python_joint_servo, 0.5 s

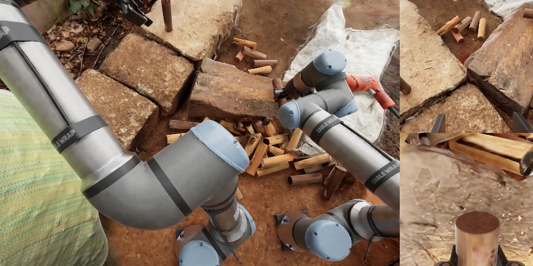R joints -75 -97 -114 -53 88 -161, 536 -220 152, 12 -1 -99, 8 100 0, 37. L joints -59 -119 -42 -117 56 104, 699 294 456, 19 -54 -82, -95 -32 0, 67. Camera 190 234 924, 29 -11 -95, -12 -99 7
right.servo_j([-1.314, -1.689, -1.984, -0.925, 1.528, -2.814])
right.gripper.move(0.037)
left.servo_j([-1.034, -2.077, -0.734, -2.043, 0.977, 1.813])
left.gripper.move(0.067)

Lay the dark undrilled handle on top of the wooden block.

right.servo_j([-1.313, -1.691, -1.985, -0.923, 1.528, -2.813])
right.gripper.move(0.000)
left.servo_j([-1.033, -2.077, -0.738, -2.040, 0.978, 1.815])
